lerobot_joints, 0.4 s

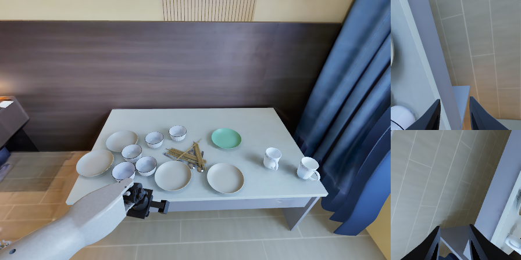R joints 42 -65 33 126 55 -27 10, 191 -217 92, 58 30 -76, 67 35 65, 30. L joints 25 50 -51 -99 -34 28 64, 536 246 129, 24 -4 -97, -95 17 -25, 30. Torso joints -442. Base. Head 0 40. Camera 153 60 867, 76 -1 -65, 0 -100 1
{"right_j1.pos": 41.5, "right_j2.pos": -65.3, "right_j3.pos": 33.0, "right_j4.pos": 125.7, "right_j5.pos": 55.5, "right_j6.pos": -26.9, "right_j7.pos": 9.7, "right_grip.pos": 33, "left_j1.pos": 25.1, "left_j2.pos": 50.2, "left_j3.pos": -50.9, "left_j4.pos": -98.8, "left_j5.pos": -33.6, "left_j6.pos": 27.8, "left_j7.pos": 63.9, "left_grip.pos": 34, "t1.pos": -441.8, "forward.pos": 0.0, "left.pos": 0.0, "turn_left.pos": 0.0, "pan.pos": 0.0, "tilt.pos": 39.9}

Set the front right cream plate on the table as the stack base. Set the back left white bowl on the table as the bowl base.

{"right_j1.pos": 41.5, "right_j2.pos": -65.3, "right_j3.pos": 32.9, "right_j4.pos": 125.7, "right_j5.pos": 55.5, "right_j6.pos": -26.9, "right_j7.pos": 9.7, "right_grip.pos": 33, "left_j1.pos": 25.1, "left_j2.pos": 50.2, "left_j3.pos": -50.9, "left_j4.pos": -98.8, "left_j5.pos": -33.6, "left_j6.pos": 27.8, "left_j7.pos": 63.9, "left_grip.pos": 35, "t1.pos": -441.8, "forward.pos": 19.5, "left.pos": 0.0, "turn_left.pos": 0.0, "pan.pos": 0.0, "tilt.pos": 39.9}
